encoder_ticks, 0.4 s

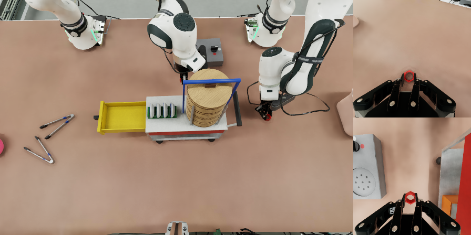R joints 59 29 1 -102 1 133 -33, 327 44 114, -2 1 -100, 100 5 -2, 32. L joints -25 21 17 -140 101 167 -140, 481 460 16, 41 24 -88, 51 -86 0, 32. Camera 829 27 933, -35 -2 -94, 0 100 -2
2716,2383,2057,884,2059,3558,1670,32,1761,2290,2238,457,3202,3943,453,32

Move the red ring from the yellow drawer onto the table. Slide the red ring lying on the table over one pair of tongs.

2748,2531,2051,1040,2045,3550,1717,0,1761,2290,2238,457,3202,3943,453,0
